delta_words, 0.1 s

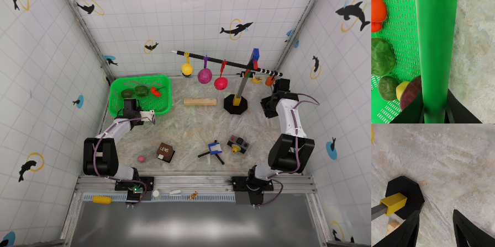R 397 778 521, 11 91 41, 28 36 -89, 37. L -296 850 556, -2 76 65, 5 65 -76, 13. Camera 945, -3 87 50, 100 4 0

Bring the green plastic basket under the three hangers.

R right 0 tipaway 0 close 1 L right 1 up 3 away 1 tipaway 0 close 13
